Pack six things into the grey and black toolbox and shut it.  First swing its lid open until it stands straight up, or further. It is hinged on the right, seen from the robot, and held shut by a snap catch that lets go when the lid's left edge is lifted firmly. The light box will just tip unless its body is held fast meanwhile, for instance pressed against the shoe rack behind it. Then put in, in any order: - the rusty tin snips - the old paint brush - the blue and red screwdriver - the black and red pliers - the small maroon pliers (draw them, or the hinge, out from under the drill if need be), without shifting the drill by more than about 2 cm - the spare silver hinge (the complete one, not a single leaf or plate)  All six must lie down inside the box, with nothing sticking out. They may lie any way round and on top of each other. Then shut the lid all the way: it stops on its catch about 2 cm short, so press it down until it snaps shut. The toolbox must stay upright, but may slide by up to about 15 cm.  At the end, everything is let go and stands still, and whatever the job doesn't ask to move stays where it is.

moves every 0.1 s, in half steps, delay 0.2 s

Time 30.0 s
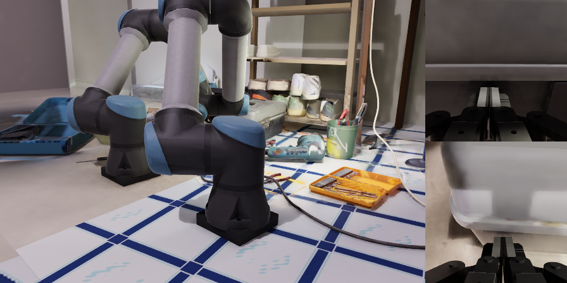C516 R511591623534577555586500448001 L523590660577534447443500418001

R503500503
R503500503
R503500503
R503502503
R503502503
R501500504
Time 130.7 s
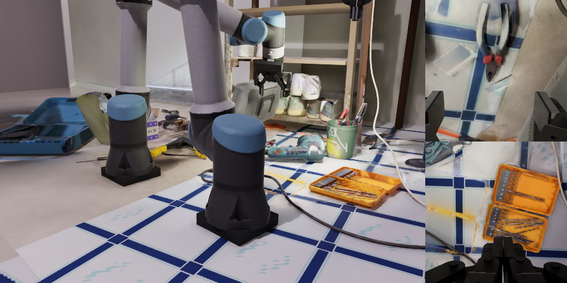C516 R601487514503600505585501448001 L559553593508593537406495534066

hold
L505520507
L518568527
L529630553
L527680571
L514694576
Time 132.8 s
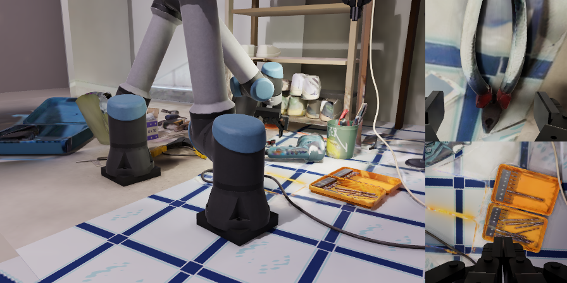C516 R601487514503600505585501448001 L563597611508593537406495535066

L502514506
hold
hold
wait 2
L503498501500502500460
L503498501500502500460
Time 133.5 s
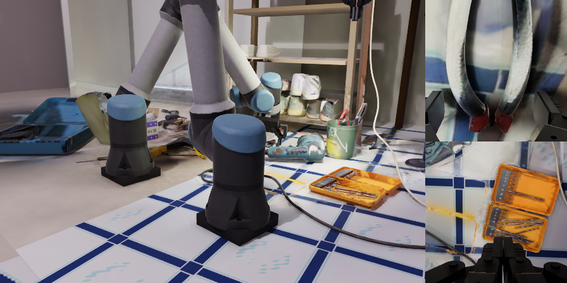C516 R601487514503600505585501448001 L563606614509593537407495536066

L503498501500500500460
L500498500500500500460
L500500500500500500460
L500500500500500500460
L500500500500500500460
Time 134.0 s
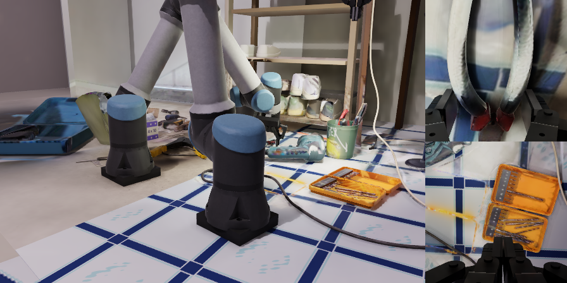C516 R601487514503600505585501448001 L563605614509593537407495536047

hold
hold
hold
hold
L500488500
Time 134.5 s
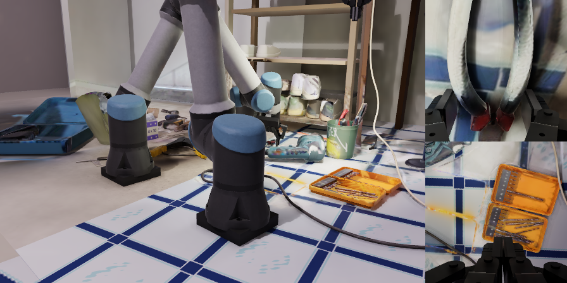C516 R601487514503600505585501448001 L563605614509593537407495537047

L500476500
L501436478
L502404459
L505378441
L505378441
L506378440
L506378440
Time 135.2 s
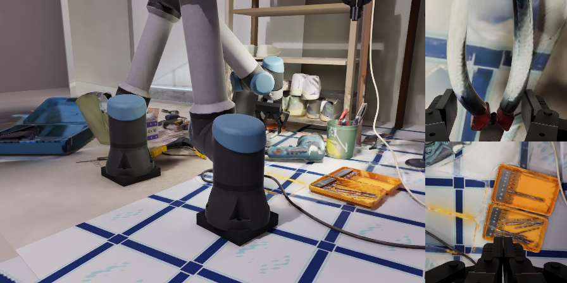C516 R601487514503600505585501448001 L563588607509593536407494537047

L505376443
L503376444
L485376469500502500490
L466378493500506500490
L442392533500510500490
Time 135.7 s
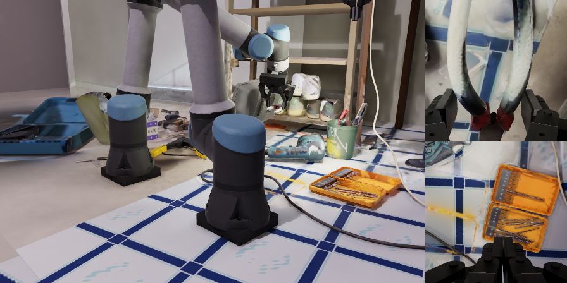C516 R601487514503600505585501448001 L564561594509593536407494537047

L430406554502512499490
L420420573502512499490
L418422574500512500490
L416424574500512500490
L418424574500512500490
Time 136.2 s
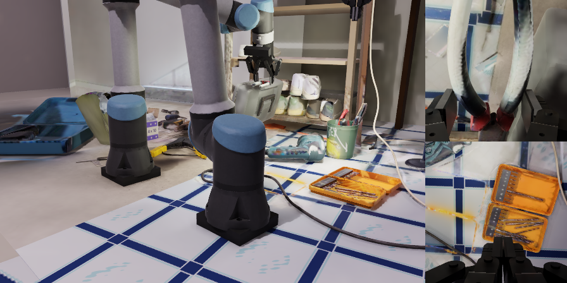C516 R601487514503600505585501448001 L550539603512592536410494544047

L418424574500512500490
L418422574500512500490
L418422574499512498490
L418422574499512498490
L418422574500512500490
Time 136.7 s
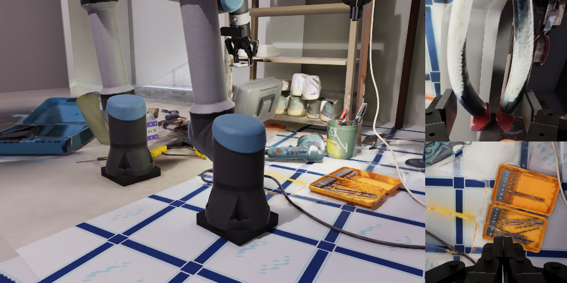C516 R601487514503600505585501448001 L532522620515593535415494552047

L418422574500512500490
L447450548500508500490
L476476521
hold
hold
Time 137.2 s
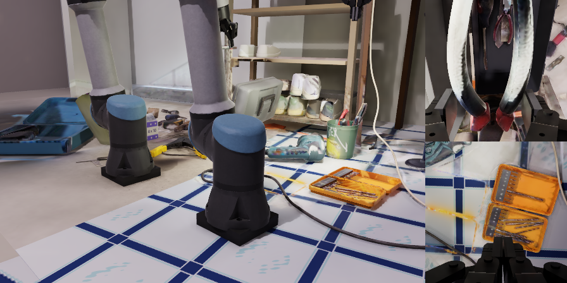C516 R601487514503600505585501448001 L516507634518593533419495559047

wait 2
L504508505
L516530520
L529566539
L540604558
L542638570
L538666578
L528686579
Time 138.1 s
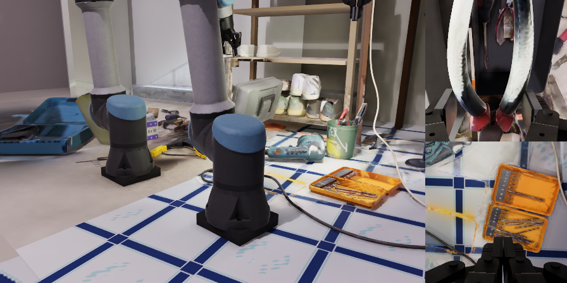C516 R601487514503600505585501448001 L521519641518592533419495559047

L514698576
L498704566
L483700555
L472690542
L466668531
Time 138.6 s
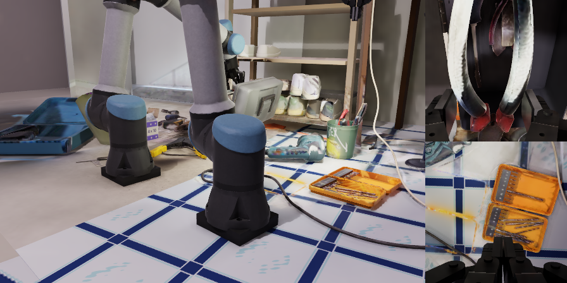C516 R601487514503600505585501448001 L526560658518592534419495559047

L464642519
L468608511498498501490
L478570504
L487534498
L492512496
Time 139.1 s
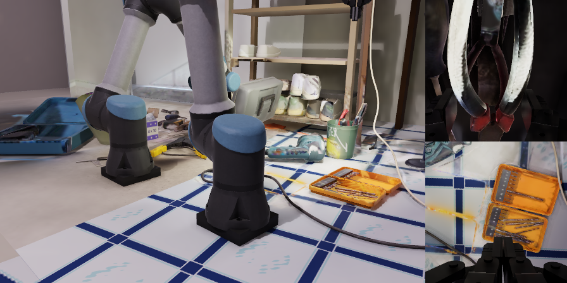C516 R601487514503600505585501448001 L520592664518592533419495559047

L495506498
L495504498
L495504498
L497504499
hold
hold
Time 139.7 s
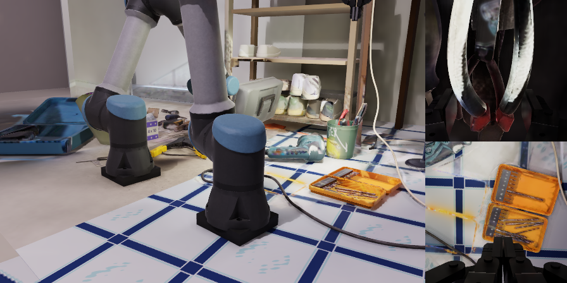C516 R601487514503600505585501448001 L519595664518593533419495558047

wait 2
L500500500500500500514
L500498500500500500511
L500498500500500500511
L500498500500500500508
L493452505498498501500
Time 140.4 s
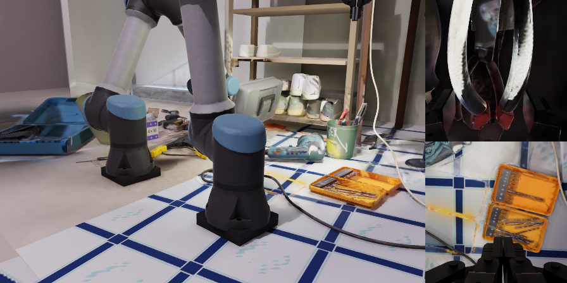C516 R601487514503600505585501448001 L519595664518593533419495558055

L488406508496496499500
L463384526486488496500
L441398542476480493500
L419414558470472494500
L414418562468470492500
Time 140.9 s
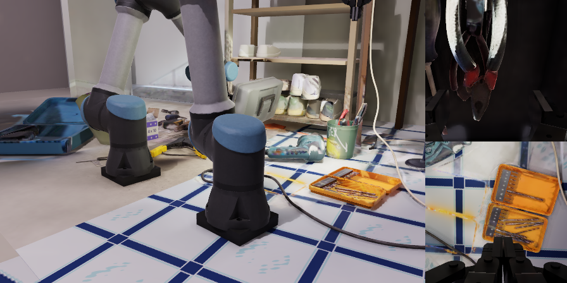C516 R601487514503600505585501448001 L515581667517594528416499555059

L412422563468470492500
L414422562468472492500
L414424562468472494500
L412426563466472495500
L412426563466470493500
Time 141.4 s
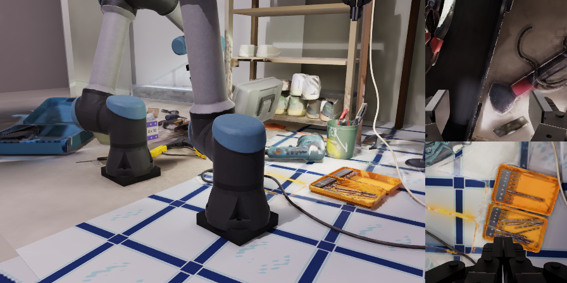C516 R601487514503600505585501448001 L495563680518598508407515533059

L414426562466470493500
L414428562466470493500
L412428563466472493500
L412428563466472493500
L414428562468472492500
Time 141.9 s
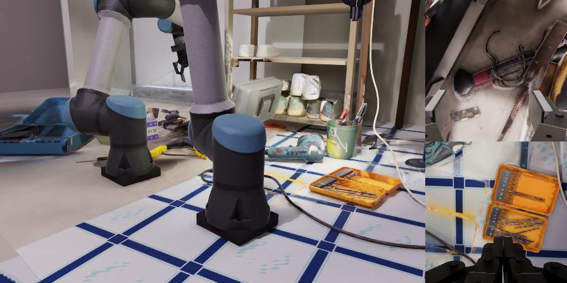C516 R601487514503600505585501448001 L476546694524596486403525506059

L414428562466470495500
L421436560470472494500
L444456541478480497500
L475482519490492497500
L494498502
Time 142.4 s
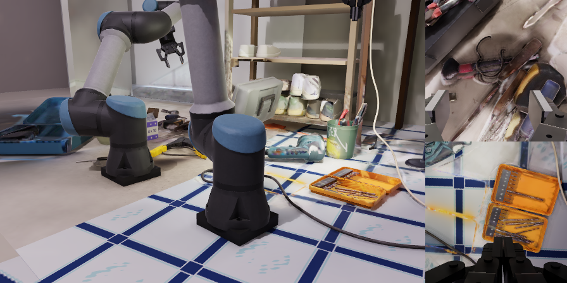C516 R601487514503600505585501448001 L457530708534589469406528478059

hold
hold
L505506502498498501500
L518522504495494498500
L541550507490488495500
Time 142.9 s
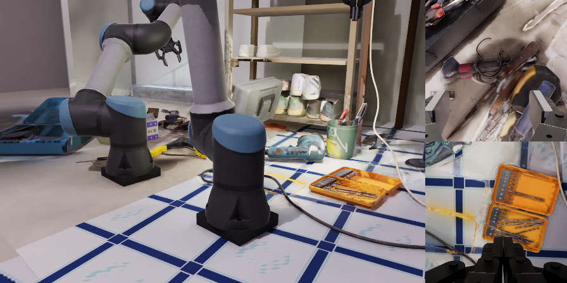C516 R601487514503600505585501448001 L455529709535588467407528476059

L563578503482480491500
L582600497476476492500
L593616486471472489500
L599628473467470491500
L599636456462466490500
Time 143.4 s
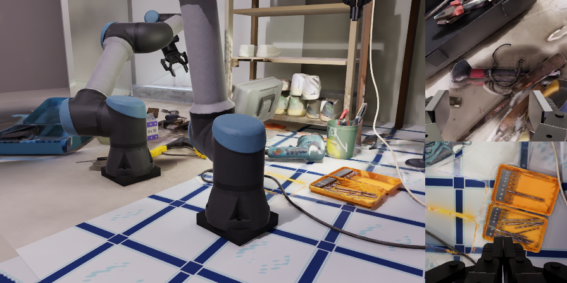C516 R601487514503600505585501448001 L468547709545580461414528458059

L597636438461466491500
L592632423459468491500
L581620412459470493500
L569606408460472495500
L556588408464476496500
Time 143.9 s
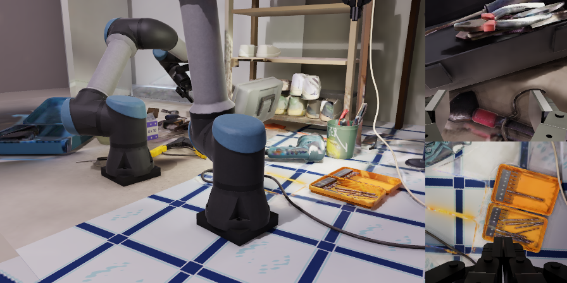C516 R601487514503600505585501448001 L487575698560565453428518433059

L543568417470482498500
L531548432476486498500
L518528455485492499500
L510510480494496500500
L504500494
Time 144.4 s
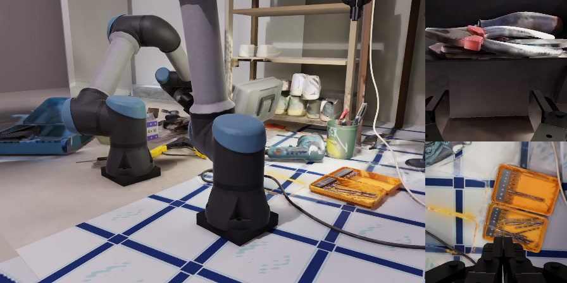C516 R601487514503600505585501448001 L497593680570551450441501419059

L503498497
L503498497
L503498497
hold
hold
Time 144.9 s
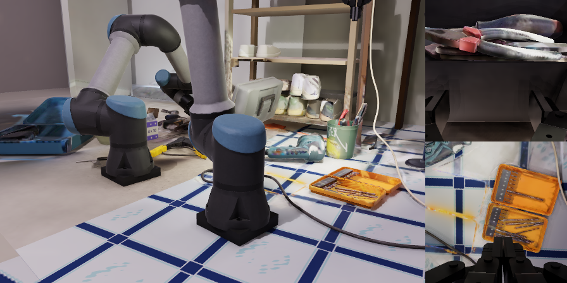C516 R601487514503600505585501448001 L498593678570550449442500419059

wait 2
R505512526503502501499
R516550598511502507499
R518604700523502517499
R495660792532502529499
R484618713523502522499
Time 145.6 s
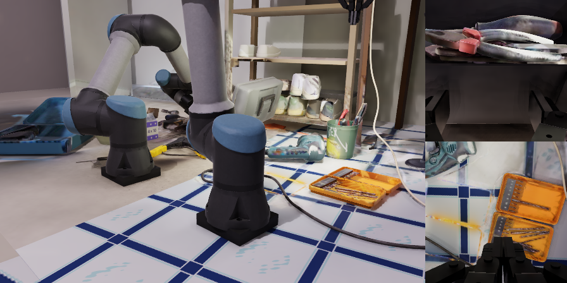C516 R602492524500600509585505447001 L498593678570550449442500419059

R442644737521502529499
R388674765520502539499
R394658733517502536499
R360652703513502536499
R333654680509500537499
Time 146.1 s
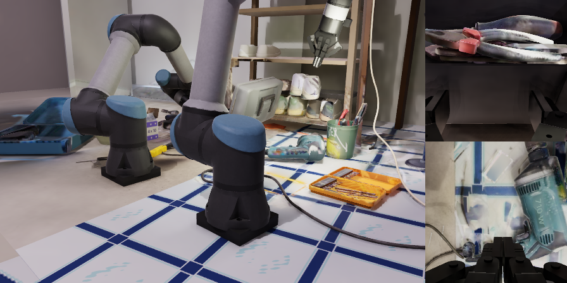C516 R591526583477593529579535450001 L498593678570550449442500419059

R348638658506498534499
R371606603501498527499
R413568559500500517499
R426558549501500515499
R481516511
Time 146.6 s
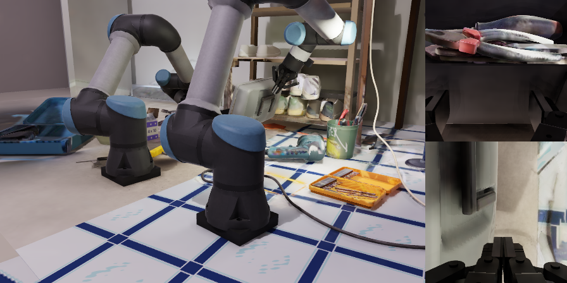C516 R562553616457584533569555452001 L498593678570550449442500419059

R497504499
R497504499
R497504499
hold
hold
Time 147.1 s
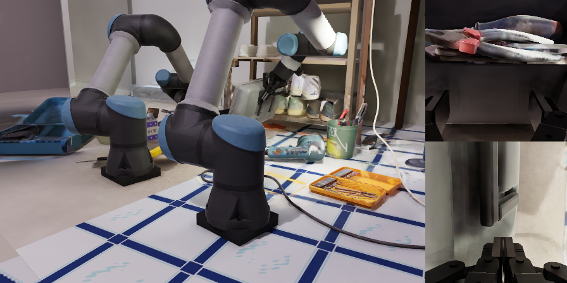C516 R556558619453582534566558452001 L498593678570550449442500419059

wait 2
R490498508
R481496513
R480494516
R482490515
R481486517499500498499
R484486514
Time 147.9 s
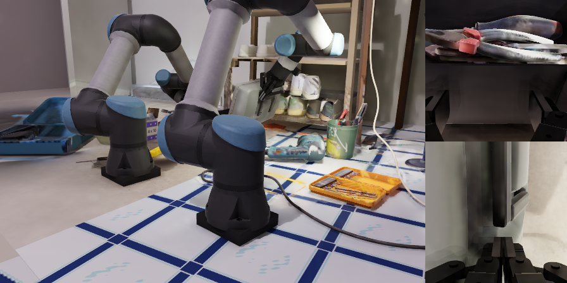C516 R553558621453582533566558452001 L498593678570550449442500419059

R483482517
R481478517
R476472521
R475474519499500498499
R474474522497500497499
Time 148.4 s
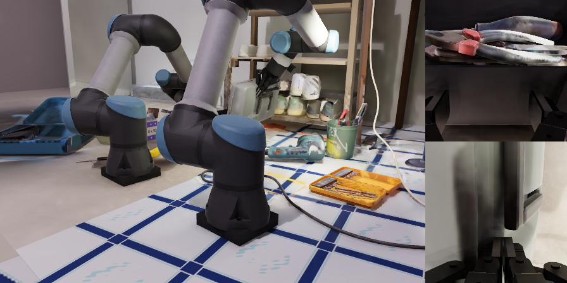C516 R548554624454582533566557452001 L498593678570550449442500419059

R472476523
R474478522
R475480519499500496499
R482484515
R480486516
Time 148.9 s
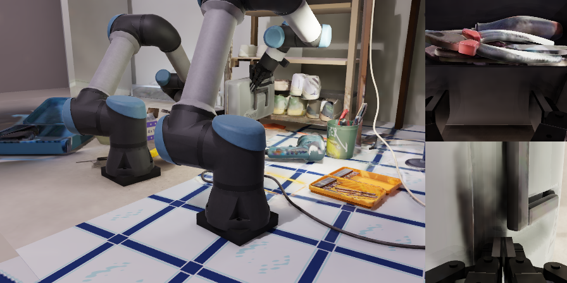C516 R543550628455583532567555451001 L498593678570550449442500419059

R479486518
R479488518
R481488517499498498499
R478490516499498496499
R480490516
